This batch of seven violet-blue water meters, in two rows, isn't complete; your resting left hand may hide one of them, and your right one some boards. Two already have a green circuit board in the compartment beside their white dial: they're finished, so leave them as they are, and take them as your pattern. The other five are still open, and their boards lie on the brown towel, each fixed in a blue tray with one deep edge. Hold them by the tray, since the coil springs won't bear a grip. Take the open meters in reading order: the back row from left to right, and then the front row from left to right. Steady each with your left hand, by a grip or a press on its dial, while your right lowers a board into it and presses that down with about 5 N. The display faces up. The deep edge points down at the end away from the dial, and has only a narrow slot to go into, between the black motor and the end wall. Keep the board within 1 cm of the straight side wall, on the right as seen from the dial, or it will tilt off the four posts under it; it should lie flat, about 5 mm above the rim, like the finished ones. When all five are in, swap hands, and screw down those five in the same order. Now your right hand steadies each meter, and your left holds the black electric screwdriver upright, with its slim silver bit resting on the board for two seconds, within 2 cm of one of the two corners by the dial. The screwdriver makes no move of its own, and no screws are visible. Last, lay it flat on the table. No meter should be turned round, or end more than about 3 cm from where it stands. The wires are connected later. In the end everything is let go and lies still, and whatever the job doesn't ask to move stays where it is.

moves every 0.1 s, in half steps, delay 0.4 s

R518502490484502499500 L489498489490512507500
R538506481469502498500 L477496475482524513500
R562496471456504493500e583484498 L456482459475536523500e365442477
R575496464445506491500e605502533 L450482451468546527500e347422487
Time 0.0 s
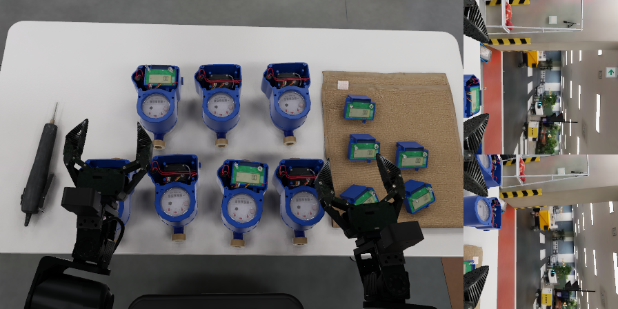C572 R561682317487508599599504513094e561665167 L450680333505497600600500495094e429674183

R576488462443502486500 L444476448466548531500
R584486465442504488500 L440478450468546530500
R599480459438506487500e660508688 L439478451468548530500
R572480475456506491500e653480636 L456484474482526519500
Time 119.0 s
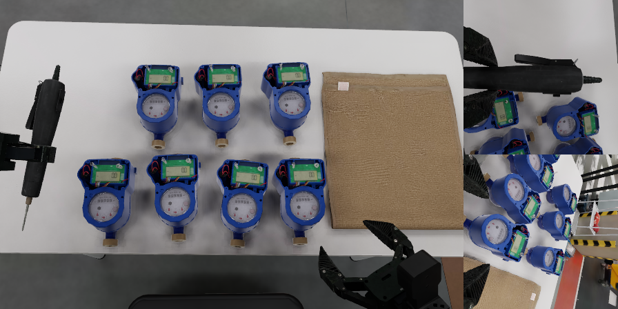C572 R553687278460557571587500549090e629586203 L417684311514595529598491483034e370608230

L449600515490490507490
L469594514496492504490
L489578514
L496568513
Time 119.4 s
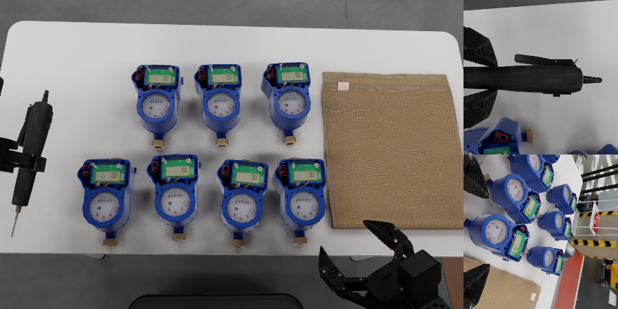C572 R553687278460557571587500549090e629586203 L402707311504599516599498490034e372615237

L499544516
L500528514
L499512518
L499506518
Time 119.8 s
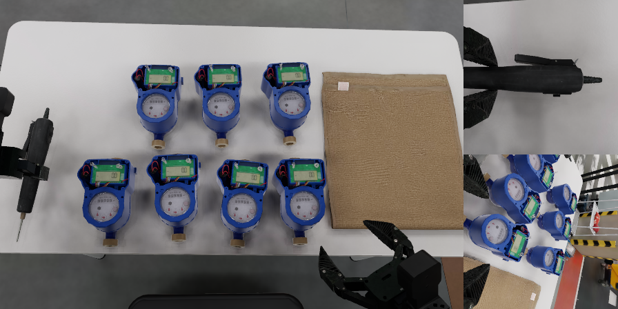C572 R553687278460557571587500549090e629586203 L397727311501599510600500494034e376621243

L499500518
L499498518
L499498516
L499498516
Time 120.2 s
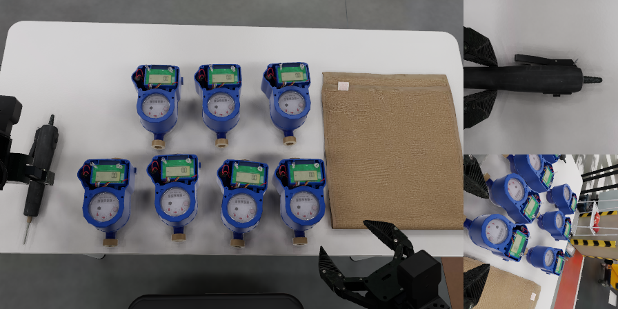C572 R553687278460557571587500549090e629586203 L397733310501599510600500494034e377624244

L499498516
L499498516
L499498516
L499498516
L499498516
L499498516
L499498516
L499498516
L499498516
L499498516504500501529
L499498516504500501529
L500494514503500500525
L499494513503500500511
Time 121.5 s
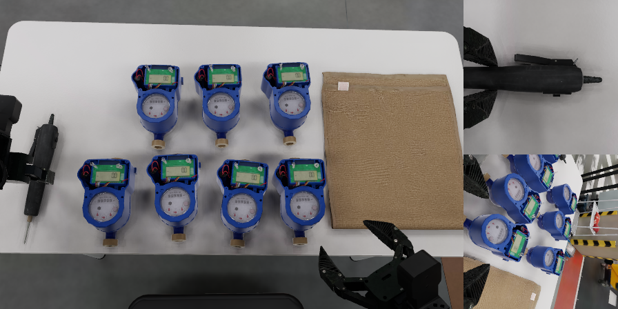C572 R553687278460557571587500549090e629586203 L397733311501599510600499494034e377624244

L499494510
L500496506
L501496504
L500498503
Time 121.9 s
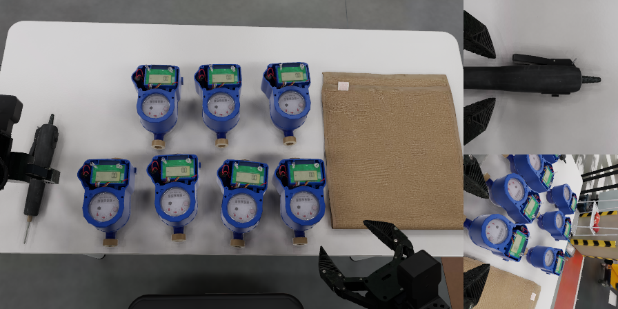C572 R553687278460557571587500549090e629586203 L397734312501599511600500494060e377625244

L500470497
L499444493
L499406499503500500517
L501386499501500499517
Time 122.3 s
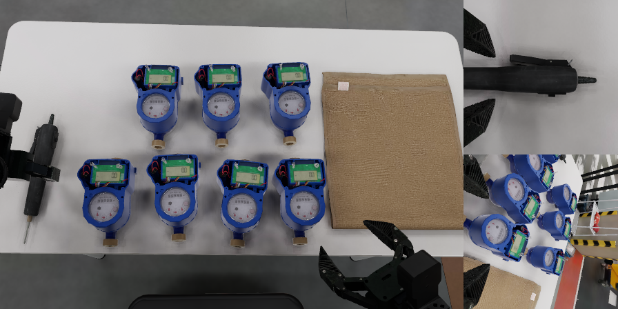C572 R553687278460557571587500549090e629586203 L397733313501599512600500494062e377624244

L501392504503500500525
L499410507503500500518
L500452503500500500511
L499482504500500500505
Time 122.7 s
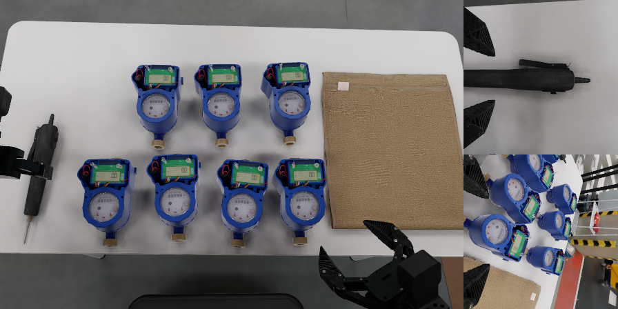C572 R553687278460557571587500549090e629586203 L397720311501599511600500494069e375620241

hold
hold
hold
hold
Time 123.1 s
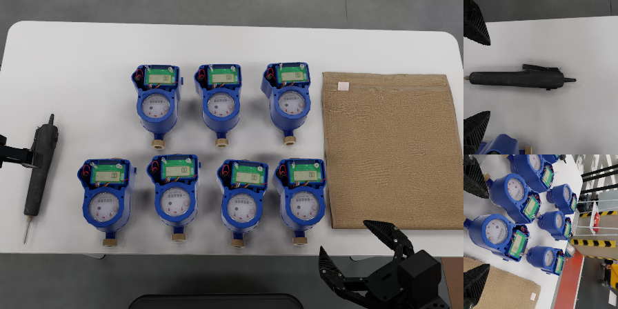C572 R553687278460557571587500549090e629586203 L397705311501599512600500494090e373615239

hold
hold
hold
hold
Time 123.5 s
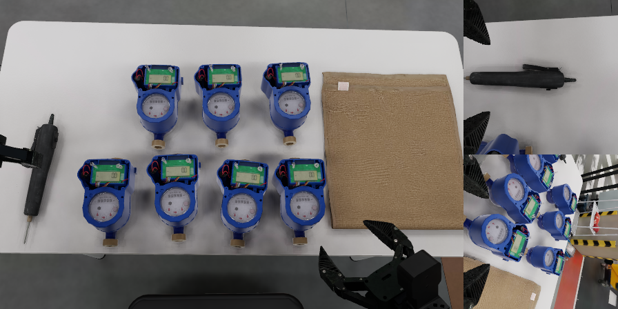C572 R553687278460557571587500549090e629586203 L397705311501599512600500494091e373615240

hold
hold
hold
hold
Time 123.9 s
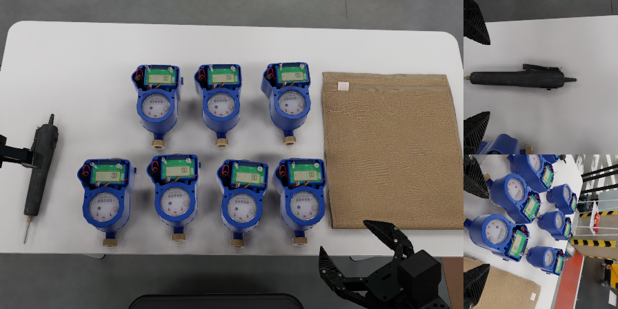C572 R553687278460557571587500549090e629586203 L397706311501599512600500494091e373615240

hold
hold
hold
hold
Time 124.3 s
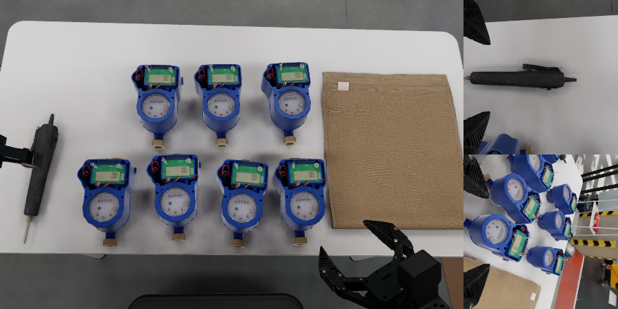C572 R553687278460557571587500549090e629586203 L397706311501599512600500494091e373615240

done
